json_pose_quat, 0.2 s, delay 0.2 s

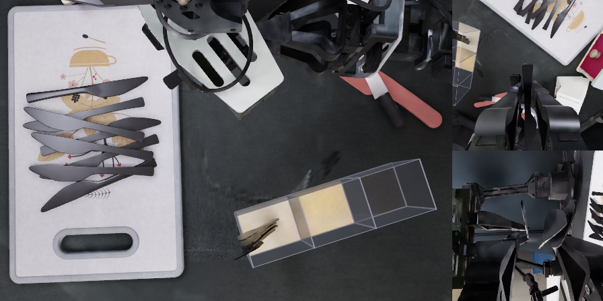R 30 -50 222, 12 99 0, -1 0 -100, 33. L -1 19 240, 1 -1 -100, 78 62 0, 10. Camera -116 -2 709, 7 -2 -100, 0 -100 2
{"right": {"position": [0.030, -0.050, 0.222], "rotation": [0.707, -0.705, 0.047, -0.041], "gripper": 0.033}, "left": {"position": [-0.001, 0.019, 0.240], "rotation": [0.006, 0.434, 0.901, -0.005], "gripper": 0.010}}

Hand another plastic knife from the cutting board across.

{"right": {"rotation": [0.707, -0.705, 0.048, -0.040], "gripper": 0.029}, "left": {"position": [-0.002, -0.015, 0.236], "rotation": [0.003, 0.434, 0.901, 0.000], "gripper": 0.003}}
